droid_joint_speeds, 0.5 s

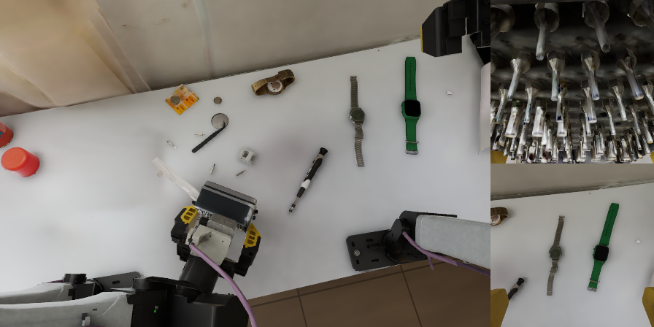R joints -14 77 97 -84 -6 -12, 271 -359 302, 46 -1 -89, -2 -100 0, 94. L joints -101 79 27 -1 -61 -48, 94 27 97, 81 -45 -39, -49 -87 -2, 92. Camera 7 2 689, 30 -5 -95, -16 -99 0

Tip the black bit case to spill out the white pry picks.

[0.00, 0.00, 0.00, 0.00, 0.00, 0.00, 0.00, 0.05, -0.05, -0.06, 0.09, 0.04, 0.10, 0.37]
